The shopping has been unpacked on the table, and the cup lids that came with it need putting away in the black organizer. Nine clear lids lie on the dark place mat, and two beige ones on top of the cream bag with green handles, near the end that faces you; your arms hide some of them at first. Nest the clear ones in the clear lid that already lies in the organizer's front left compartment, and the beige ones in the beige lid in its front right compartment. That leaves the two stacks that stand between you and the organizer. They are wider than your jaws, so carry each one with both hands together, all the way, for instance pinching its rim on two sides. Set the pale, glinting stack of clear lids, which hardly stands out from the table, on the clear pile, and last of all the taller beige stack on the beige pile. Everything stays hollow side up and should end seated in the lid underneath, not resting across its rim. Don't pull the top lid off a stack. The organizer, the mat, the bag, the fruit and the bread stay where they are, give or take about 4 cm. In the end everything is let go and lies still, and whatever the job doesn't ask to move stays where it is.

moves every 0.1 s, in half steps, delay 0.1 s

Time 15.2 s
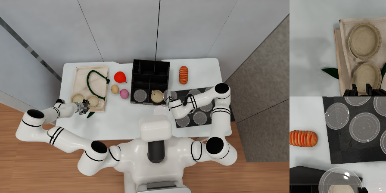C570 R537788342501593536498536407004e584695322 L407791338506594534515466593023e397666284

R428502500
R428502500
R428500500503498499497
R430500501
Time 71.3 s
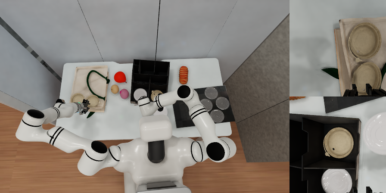C570 R499794343495594533496533406022e546689320 L407791338506594534515466593023e397666284

R575506502496502498500
R574506499
R575506502496502498500
R574506499
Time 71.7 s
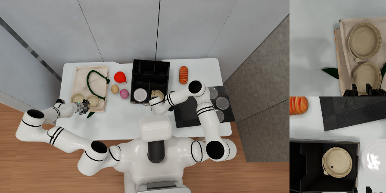C570 R513796342496595531496531405022e559687324 L407791338506594534515466593023e397666284

R574506499498500499500
R577506498496500498500
R577506498
R576506500498502499500
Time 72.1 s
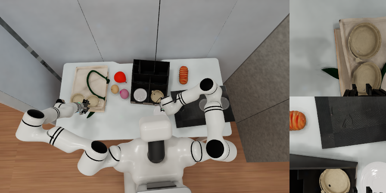C570 R528797341496596529497529404022e571685325 L407791338506594534515466593023e397666284

R575508497496502498500
R577506498
R578506496496502498500
R578508496
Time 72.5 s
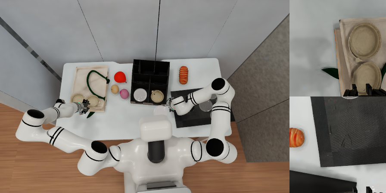C570 R542799340497596527497527404022e583684324 L407791338506594534515466593023e397666284

R577506498497502497500
R576506495
R575506497498504499500e560494476
R578508494496502498500e560492471
